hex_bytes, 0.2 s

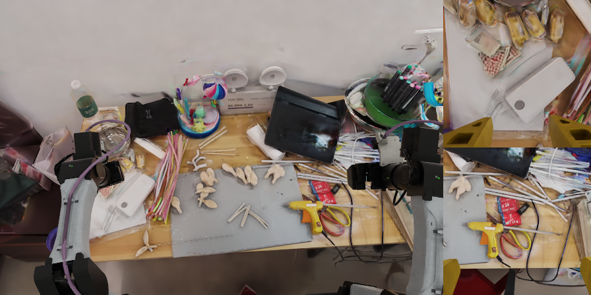R 386 753 353, -2 89 46, 100 -1 7, 94. L -336 874 404, -12 92 38, 94 -2 34, 45. Camera 1061, 0 87 50, 100 0 0

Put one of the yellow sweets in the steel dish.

80080080080080080000083181C8E781D7E579D882
